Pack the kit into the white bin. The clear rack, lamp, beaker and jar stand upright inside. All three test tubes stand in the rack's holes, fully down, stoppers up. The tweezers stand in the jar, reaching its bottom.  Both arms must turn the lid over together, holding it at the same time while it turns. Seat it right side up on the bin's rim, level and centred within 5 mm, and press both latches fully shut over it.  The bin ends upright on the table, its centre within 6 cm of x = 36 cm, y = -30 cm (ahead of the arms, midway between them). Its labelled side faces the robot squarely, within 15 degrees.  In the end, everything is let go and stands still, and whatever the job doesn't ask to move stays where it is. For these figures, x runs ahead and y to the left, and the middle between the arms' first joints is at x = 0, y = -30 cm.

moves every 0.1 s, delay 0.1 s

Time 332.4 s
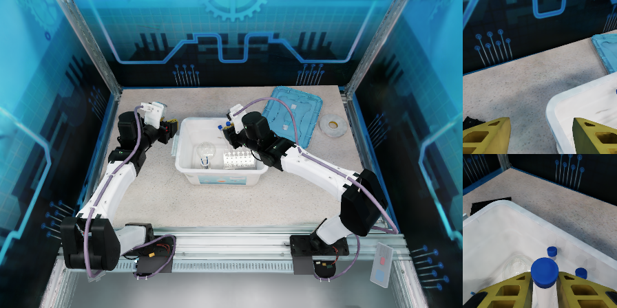C560 R499680378444544570577497563014 L446672385536537586593498463043

R489506509508500504500
R489505509509500505500
R489505509509500505500
R490506509509500505500
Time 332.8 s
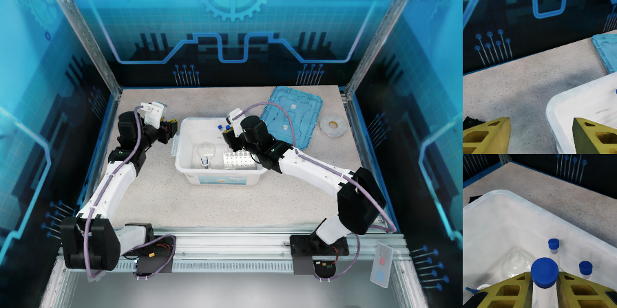C560 R498685378444545570577497563014 L446672385536537586593498463043

R490506509508500505500
R490506509508500505500
R490506508508500505500
R490503508508500505500
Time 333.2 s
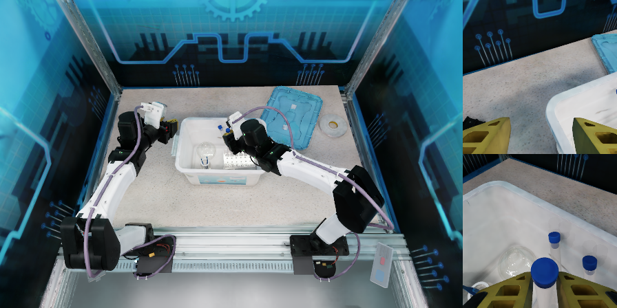C560 R498689378444545570577497564014 L446672385536537586593498463043

R491502508508500504500
R491501508508500504500
R492501507508500504500
R492503506507500504500
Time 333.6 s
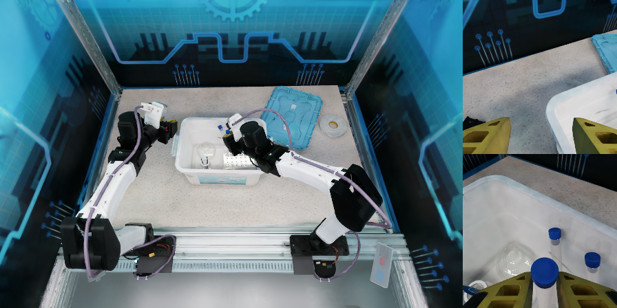C560 R498691378444545570577497564014 L446672385536537586593498463043

R493504506506500503500
R493504506506500503500
R493503506506500503500
R492502506507500503500
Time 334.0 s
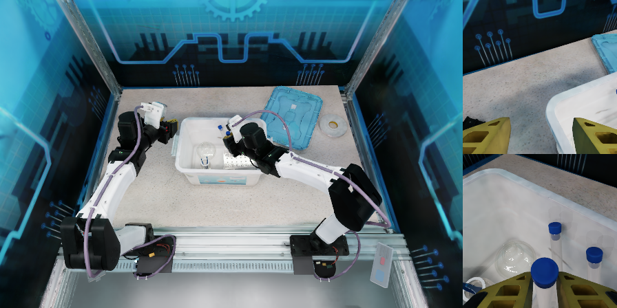C560 R498693377445546569577497564014 L446672385536537586593498463043

R492499507507500504500
R492498507507500504500
R492497507507500504500
R492497507507500504500
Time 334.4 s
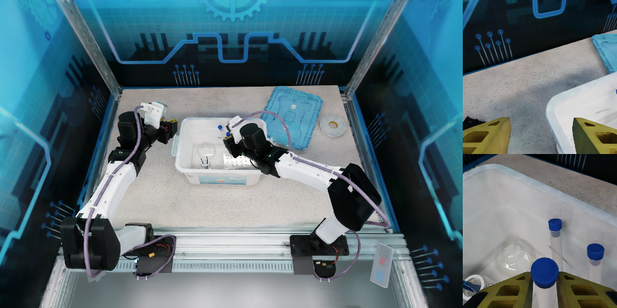C560 R498694377445547569577497564014 L446672385536537586593498463043

R492495507507500504500
R493491506507500504500
R496491506506501504500
R497491505505501503500
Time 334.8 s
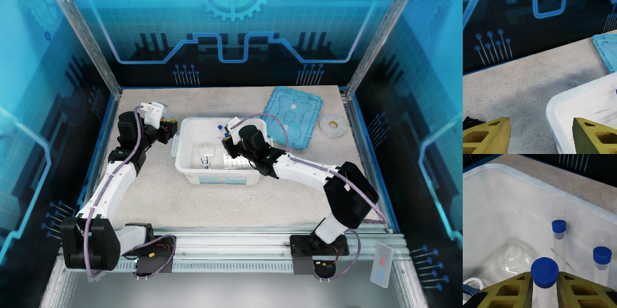C560 R497696378444545570576496564014 L446672385536537586593498463043

R498491505504501503500
R499492503503501502500
R499493502
R500495501
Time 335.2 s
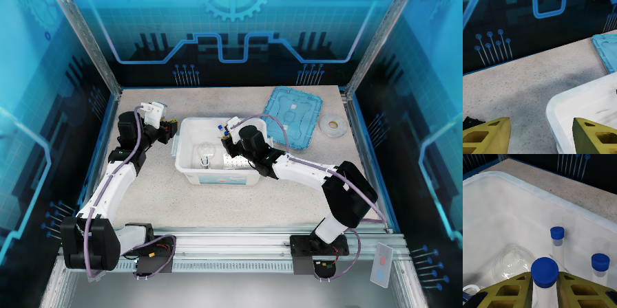C560 R497695379444542572577495563014 L446672385536537586593498463043

R500496500
R500497500
R500497500
R500498500
R500498500
R500498500
R500498500
R500497500
R500498500
R500498500
R500498500
R499498500502499502500
R498498499504499504500
R499498499503499503500
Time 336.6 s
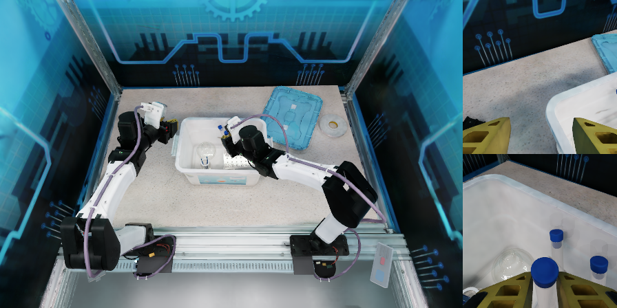C560 R496694379444540572577495563014 L446672385536537586593498463043

R499500499502500502500
R499501499
R499503499
R500506499
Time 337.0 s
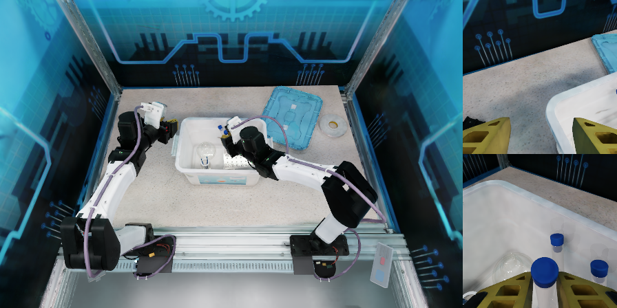C560 R496693379443537573577495563014 L446672385536537586593498463043

R501508499
R500510499
R500511499
R500513499
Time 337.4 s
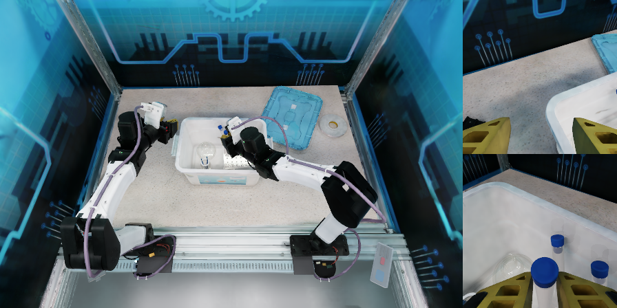C560 R496693379443536573577495563014 L446672385536537586593498463043

R500515499
R500518499
R500520499
R500522500
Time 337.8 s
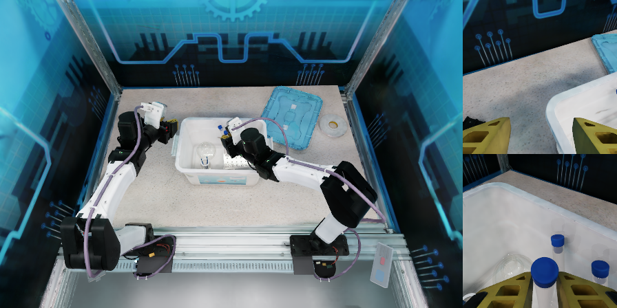C560 R496694379442535574577495563014 L446672385536537586593498463043

R500523500
R500520500
R501521499
R501524498498500498500
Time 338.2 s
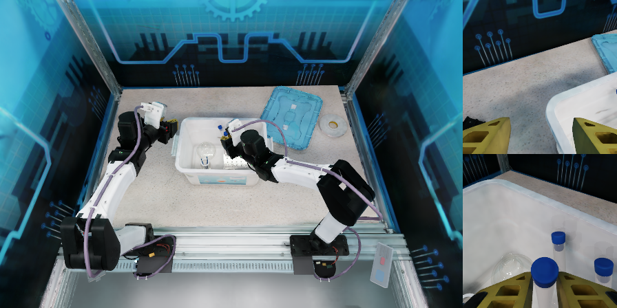C560 R496696379442534574578495563014 L446672385536537586593498463043

R501525498497500497500
R501525498497500497500
R502525497496500496500
R502525497495500496500
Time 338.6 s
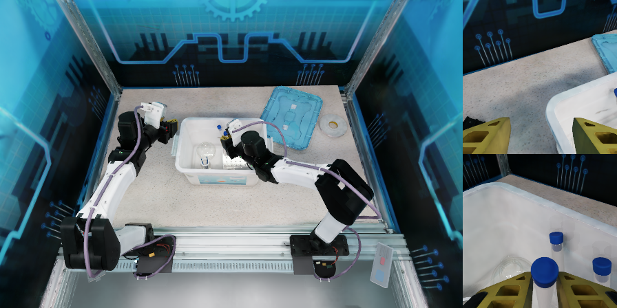C560 R496696380441531575578495563014 L446672385536537586593498463043

R502525497495500495500
R502525497495500495500
R503525496495500495500
R503524496495499495500
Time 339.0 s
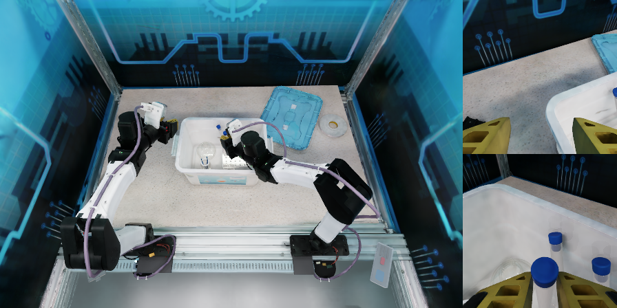C560 R495696380441530575578495563014 L446672385536537586593498463043

R504524495494499495500
R504524495494499494500
R504523495494499494500
R504522496494499494500
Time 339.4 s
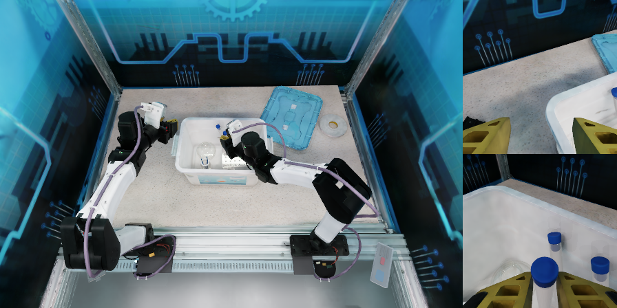C560 R495696380441529575578496563014 L446672385536537586593498463043

R504522495494499494500
R504522495494499494500
R504521495494499494500
R504522495494499494500
R504522495494499494500
R504522495494499494500
R504522495494499494500
R504522495494499494500
R504522495494499494500
R500500500500500500500
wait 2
R500502500
R501500499
R501498499
R501496499
R501493499
R501491499
R501488500
R500484500
R500481500
R500482500
R501482499
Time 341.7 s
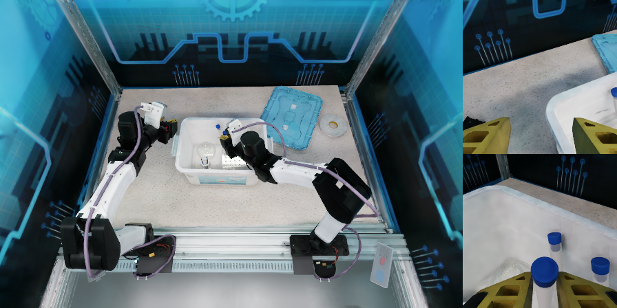C560 R495696380441530575578495563014 L446672385536537586593498463043

R501482499
R501482499
R501482499
R501482499
R500482500
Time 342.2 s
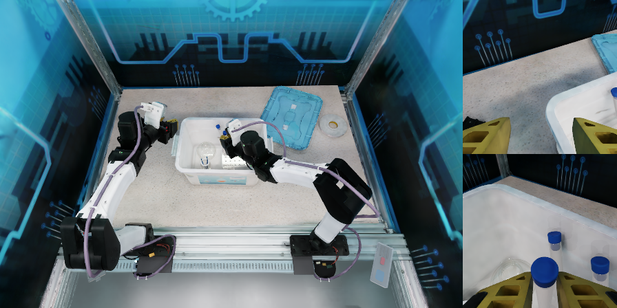C560 R495696380442532575578495563014 L446672385536537586593498463043

R499483501502500502500
R496476504505500505500
R494469506508500508500
R494468507508500508500
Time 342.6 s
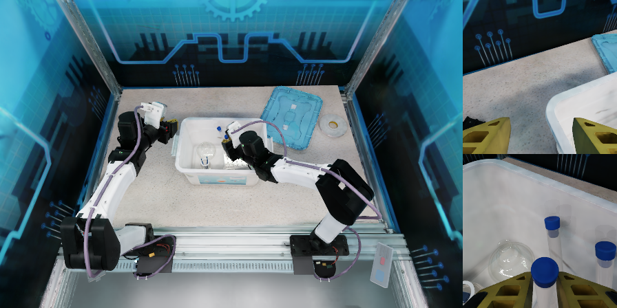C560 R497699379444540573577494563014 L446672385536537586593498463043

R495472506508500508500
R495477505507500507500
R496484504505500505500
R498490503503500504500
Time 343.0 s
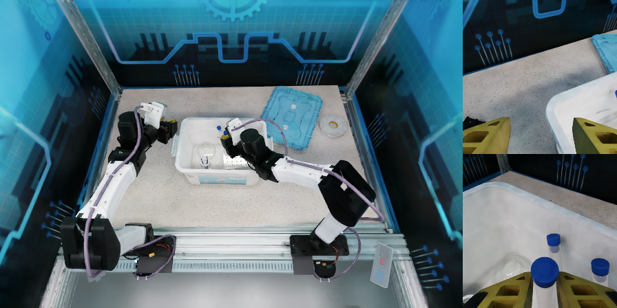C560 R496694380442534574578495563014 L446672385536537586593498463043

R499494502502500502500
R499497501
hold
hold
